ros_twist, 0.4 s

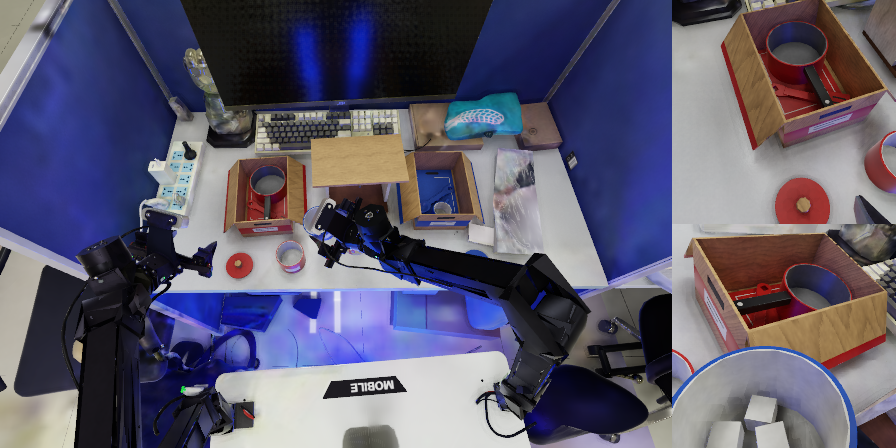R 388 70 120, 56 70 -44, 83 -49 27, 70. L 332 333 201, 76 -28 -59, -35 -94 0, 88. Camera 36 48 833, 44 -2 -90, -7 -100 -2

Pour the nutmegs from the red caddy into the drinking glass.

right_twist: {linear: {x: -0.005, y: 0.013, z: -0.020}, angular: {x: -0.44, y: -0.25, z: -0.01}}
right_gripper: {position: 0.056}
left_twist: {linear: {x: 0.000, y: 0.000, z: 0.000}, angular: {x: 0.00, y: 0.00, z: 0.00}}
left_gripper: {position: 0.089}
